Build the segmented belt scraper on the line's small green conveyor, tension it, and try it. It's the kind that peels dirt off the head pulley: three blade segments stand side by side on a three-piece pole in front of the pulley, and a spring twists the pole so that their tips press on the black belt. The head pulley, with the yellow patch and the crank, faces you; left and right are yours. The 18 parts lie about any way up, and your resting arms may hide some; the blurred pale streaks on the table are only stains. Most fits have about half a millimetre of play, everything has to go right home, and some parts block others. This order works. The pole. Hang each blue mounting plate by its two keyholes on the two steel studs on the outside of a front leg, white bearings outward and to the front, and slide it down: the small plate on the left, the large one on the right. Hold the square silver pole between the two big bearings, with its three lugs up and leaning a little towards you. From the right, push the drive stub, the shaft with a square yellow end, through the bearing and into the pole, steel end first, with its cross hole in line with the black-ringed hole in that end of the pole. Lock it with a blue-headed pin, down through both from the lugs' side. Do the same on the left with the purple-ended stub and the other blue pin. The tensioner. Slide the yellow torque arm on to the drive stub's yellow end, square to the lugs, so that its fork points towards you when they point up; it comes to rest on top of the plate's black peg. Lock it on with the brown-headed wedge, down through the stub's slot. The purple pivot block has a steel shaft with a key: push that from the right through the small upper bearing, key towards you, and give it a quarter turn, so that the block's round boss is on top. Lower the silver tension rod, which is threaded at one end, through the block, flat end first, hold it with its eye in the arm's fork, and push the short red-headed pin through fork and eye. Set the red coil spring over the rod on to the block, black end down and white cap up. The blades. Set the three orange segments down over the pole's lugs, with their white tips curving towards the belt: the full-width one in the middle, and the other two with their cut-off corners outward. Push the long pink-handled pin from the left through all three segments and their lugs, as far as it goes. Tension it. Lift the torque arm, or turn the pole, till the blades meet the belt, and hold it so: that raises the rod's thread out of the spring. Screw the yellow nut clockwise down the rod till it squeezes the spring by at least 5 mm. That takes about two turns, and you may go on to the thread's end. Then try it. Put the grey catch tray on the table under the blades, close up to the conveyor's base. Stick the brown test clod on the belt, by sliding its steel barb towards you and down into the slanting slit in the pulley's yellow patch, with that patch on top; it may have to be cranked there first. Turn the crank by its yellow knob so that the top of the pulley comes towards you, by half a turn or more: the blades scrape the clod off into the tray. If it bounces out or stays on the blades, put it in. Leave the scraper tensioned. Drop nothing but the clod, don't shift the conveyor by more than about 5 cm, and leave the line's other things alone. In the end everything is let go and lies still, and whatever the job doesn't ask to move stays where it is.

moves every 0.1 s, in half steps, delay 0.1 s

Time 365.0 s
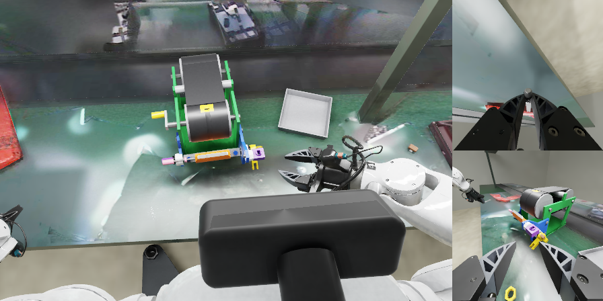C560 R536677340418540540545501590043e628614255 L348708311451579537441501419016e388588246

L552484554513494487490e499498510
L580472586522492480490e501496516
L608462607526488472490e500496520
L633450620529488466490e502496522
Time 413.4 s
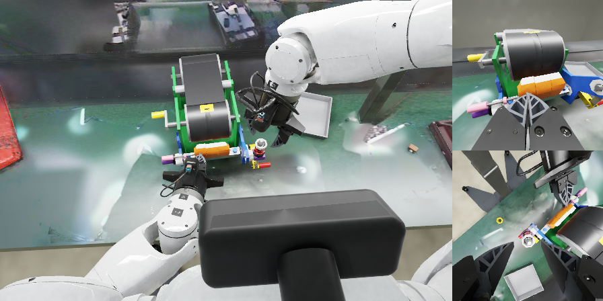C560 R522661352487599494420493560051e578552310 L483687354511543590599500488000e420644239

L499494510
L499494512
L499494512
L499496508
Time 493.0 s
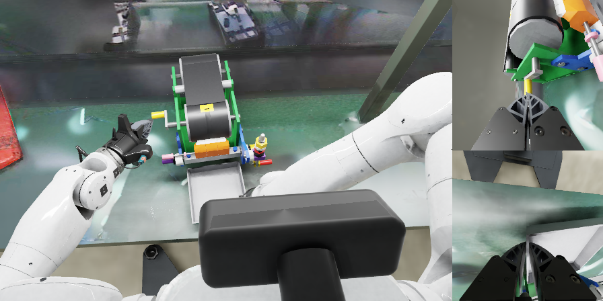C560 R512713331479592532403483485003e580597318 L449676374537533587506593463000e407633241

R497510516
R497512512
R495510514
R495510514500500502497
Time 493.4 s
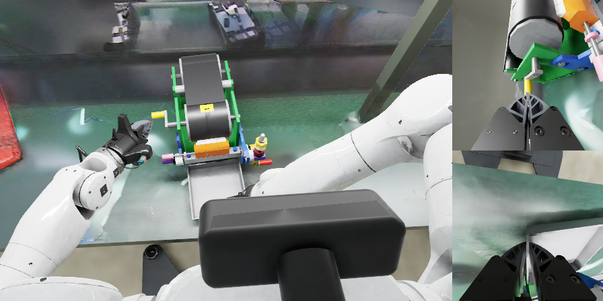C560 R512715334478592533403482485003e580598318 L449676374537533587506593463000e407633241

R495510514
R497508514
R497504516
R495502512
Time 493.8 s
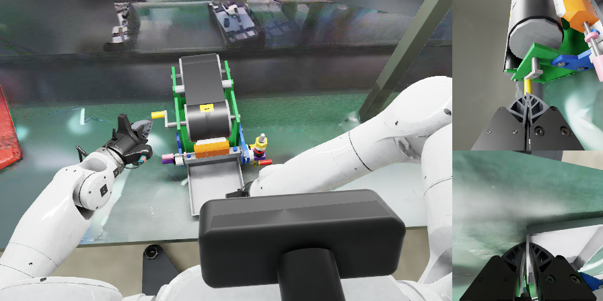C560 R511716337477592533403481486003e579599318 L449676374537533587506593463000e407633241

R497502510
R495502510
R497502510
R495502510
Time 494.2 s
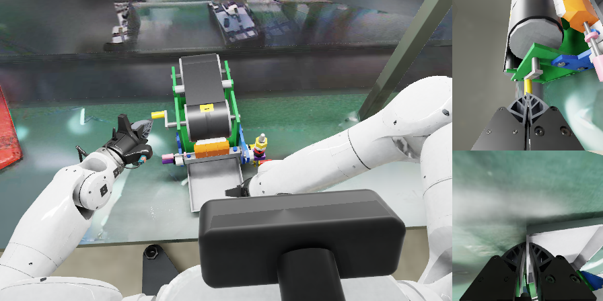C560 R511716340477592533403481486003e579599318 L449676374537533587506593463000e407633241

R498502504
hold
hold
hold
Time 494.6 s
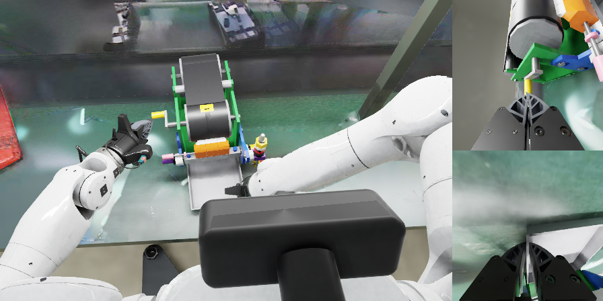C560 R511716341477592533403481486003e579599318 L449676374537533587506593463000e407633241

hold
R498502498498500500524
R498500500498500500524
R500500500500500500518
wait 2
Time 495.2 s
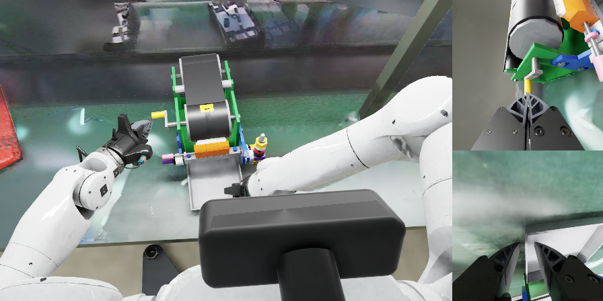C560 R510716341477592532403481486026e579598318 L449676374537533587506593463000e407633241

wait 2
R504490494
R509476491
R517452487
R521436482
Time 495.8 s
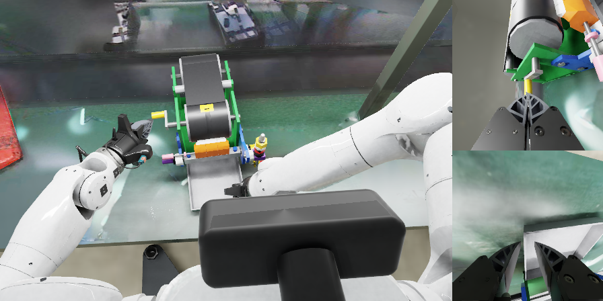C560 R511713339477592532403480485026e580596318 L449676374537533587506593463000e407633241

R515458487
R508488497
R506500500
R504500500
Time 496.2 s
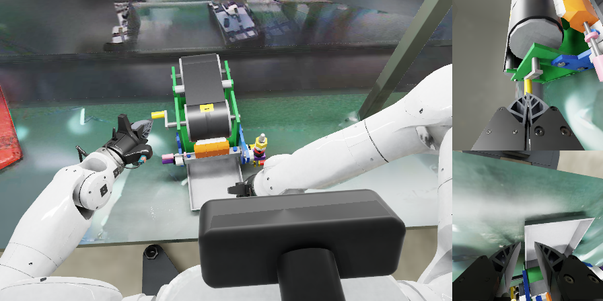C560 R513706337477592532403481485026e584591318 L449676374537533587506593463000e407633241

R504500500
R504500502
R504500502
R504500502
R504500502
R504500502
R504500502
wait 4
R508502499498504500500e508500499
R530508498490514501500e525502492
R557514494477528506500e550504480
R577518490469542512500e575506468
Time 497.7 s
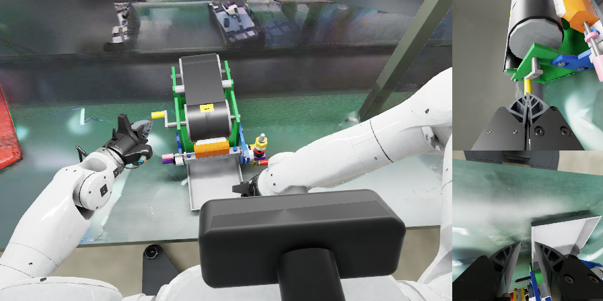C560 R518707336479594528402480494026e588591316 L449676374537533587506593463000e407633241

R593516487465556515500e590508455
R598510481460564521500e599508439
R596502481460572529500e604506424
R591490487461580535500e603506408
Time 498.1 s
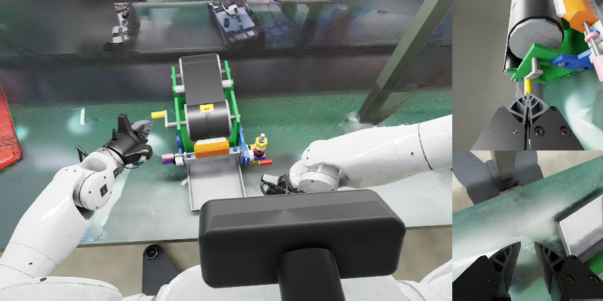C560 R536710333474596511412472539026e605592306 L449676374537533587506593463000e407633241

R589480495467582540500e596502395
R585468511475584544500e585498388
R589460521483584545500e573496385
R592454531489580541500e557494386
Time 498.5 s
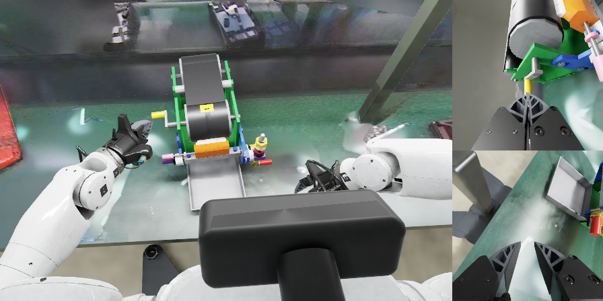C560 R553705332451587511460467586026e624592286 L449676374537533587506593463000e407633241

R592454531495570536500e542494397
R586458533500560528500e529494412
R570468525500546520500e517494433
R545480515501526512500e509496461
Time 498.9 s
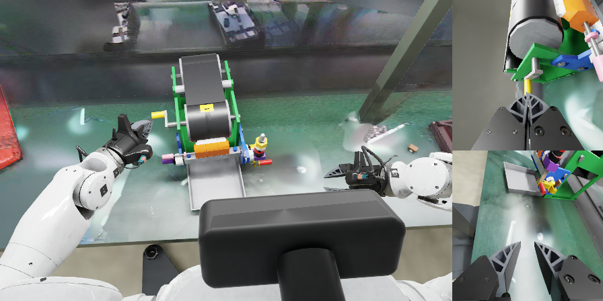C560 R570696338442574533512468594026e632591267 L449676374537533587506593463000e407633241

R519490508502510504500e503498484
R504496502
hold
hold
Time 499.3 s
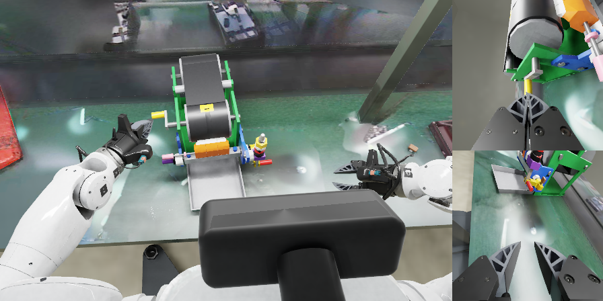C560 R574694339442572538520468592026e633591263 L449676374537533587506593463000e407633241

hold
R500500504502502500500e500500502
R503498512502506502500e500500504
R504496524500512506500e497502508
R509492541501520508500e497504512
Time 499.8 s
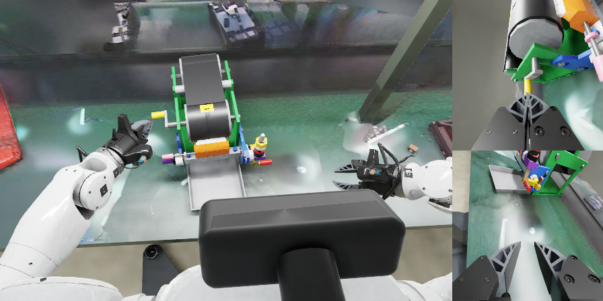C560 R575694341442571540524468591026e633591263 L449676374537533587506593463000e407633241

R514488553503526510500e497504514
R520488560503530512500e497504516
R527488568503536514500e494506520
R536488575503540514500e494506522
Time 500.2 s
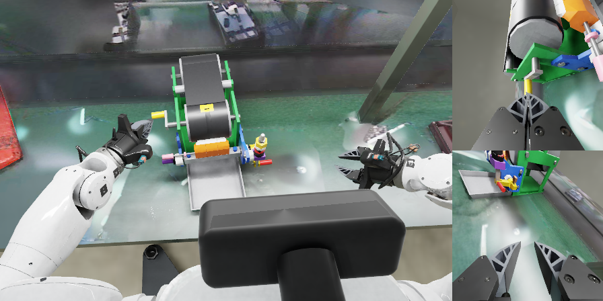C560 R579691352446565553545469584026e632591265 L449676374537533587506593463000e407633241

R546490578503544514500e494508524
R556492581503548514500e492510523
R564496577501552514500e492512525
R575498574501556514500e490512525
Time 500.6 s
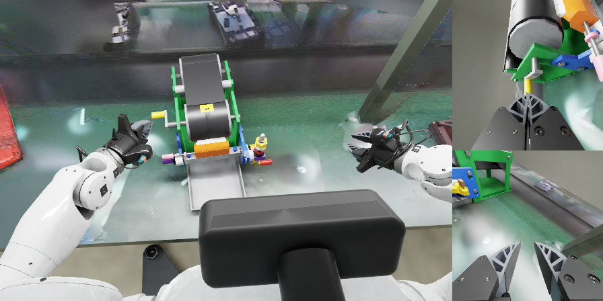C560 R590689368461559571574475562026e631593270 L449676374537533587506593463000e407633241

R581504564499556514500e490512525
R586512555497558514500e490514525
R589516543497558514500e488516525
R588522531495558514500e488516523
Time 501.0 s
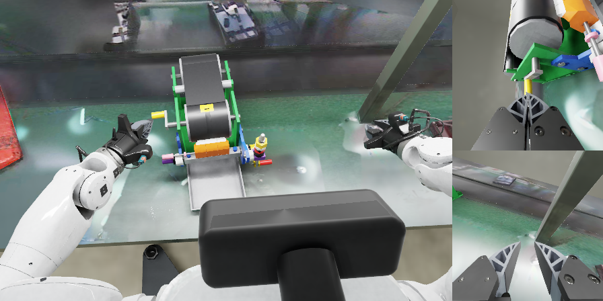C560 R608690380488557581596484525026e629595274 L449676374537533587506593463000e407633241

R587528517493558514500e488516523
R580532504493556514500e488516523
R573536492491554511500e486518521
R565538483489552511500e487518519
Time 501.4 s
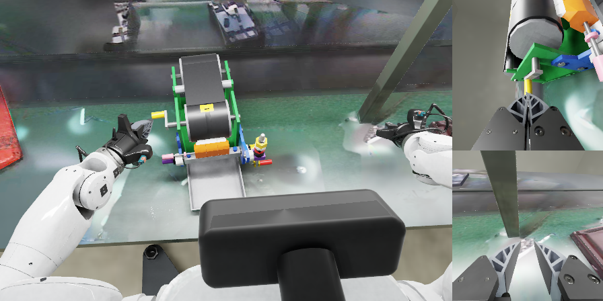C560 R627696382517562577598494483026e627598279 L449676374537533587506593463000e407633241

R552540476487548513500e487518517
R542540471487544513500e489516515
R533538468489540511500e489516515
R525536468489534509500e489514513
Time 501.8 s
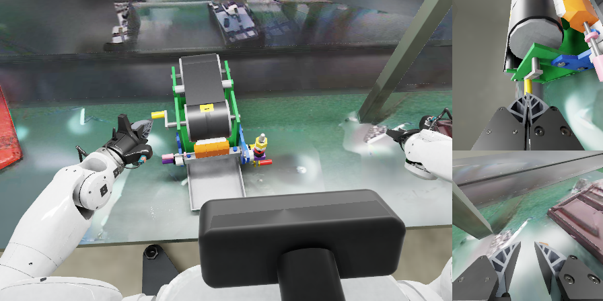C560 R638704376536571561587500450026e625601282 L449676374537533587506593463000e407633241

R516532469489528509500e491512509
R510526475491522507500e493510508
R503518482494516506500e494508506
R499512490496510504500e496506504
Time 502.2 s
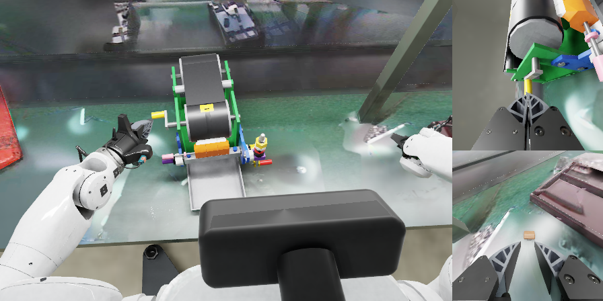C560 R642710369542577549576500435026e623603283 L449676374537533587506593463000e407633241

R498504498e498504502
hold
hold
hold
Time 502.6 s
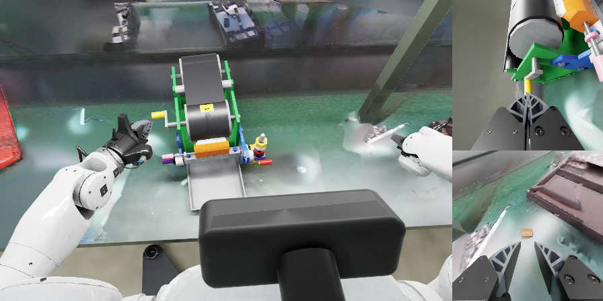C560 R642711369543578546574500432026e623604284 L449676374537533587506593463000e407633241

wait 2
R511508515500498500523
R524512526500496500523
R524510526502498500513
R519510519
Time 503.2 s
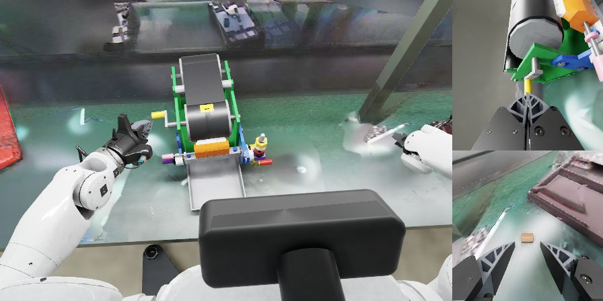C560 R645712372542578547575500433048e621606286 L449676374537533587506593463000e407633241

R513512517
R511512515500498500500
R507510511
R505508508
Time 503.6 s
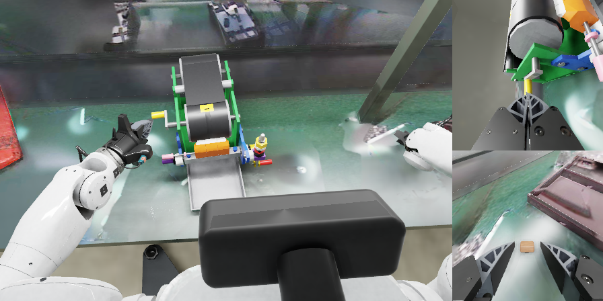C560 R648715375542578547575500434048e619608288 L449676374537533587506593463000e407633241

R504510506
R504510506
R504510506
R503510508
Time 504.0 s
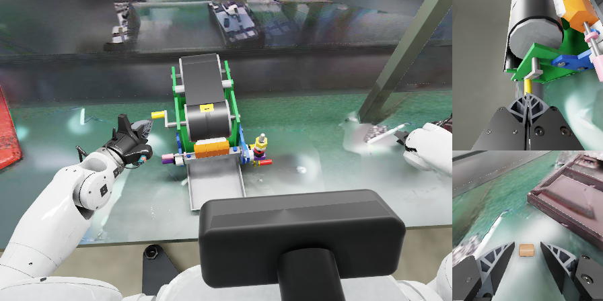C560 R649716376542578547575500434048e617610290 L449676374537533587506593463000e407633241

R500506506
hold
hold
hold
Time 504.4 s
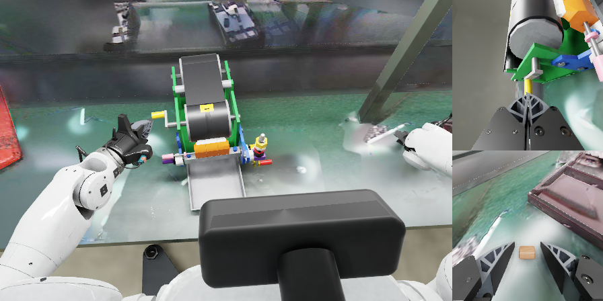C560 R649717376542578547575500434048e616611291 L449676374537533587506593463000e407633241

hold
R500500500500500500460
R500500500500500500460
R500500500500500500465
R500500500500500500476
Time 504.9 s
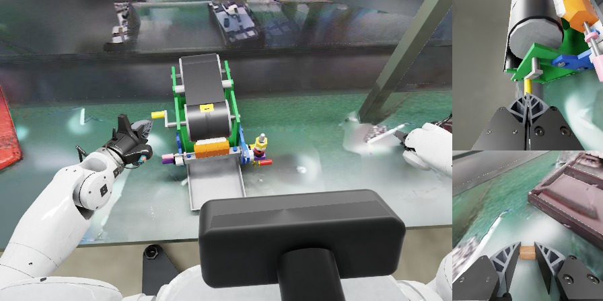C560 R649717376542578547575500434025e616611290 L449676374537533587506593463000e407633241

R500500500500500500476
R500500500500500500476
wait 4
R500460500
R500420500
R506436502
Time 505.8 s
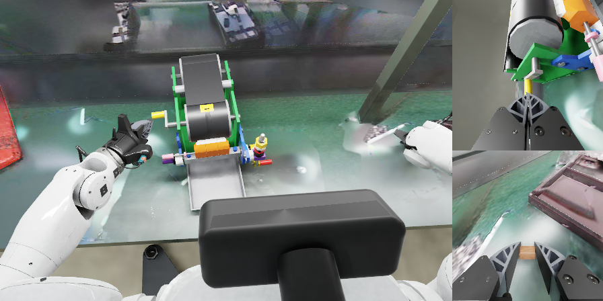C560 R648713376541578547575500434025e618609289 L449676374537533587506593463000e407633241

R504478500
hold
R504498498
R504498498
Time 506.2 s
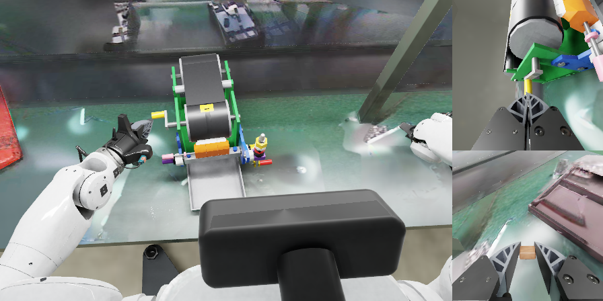C560 R649708377541578548575501434025e621604287 L449676374537533587506593463000e407633241

R504498498
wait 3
R486500505498498500490e498500502
R443502516496490500490e493504510
R377502535496478502490e487506517
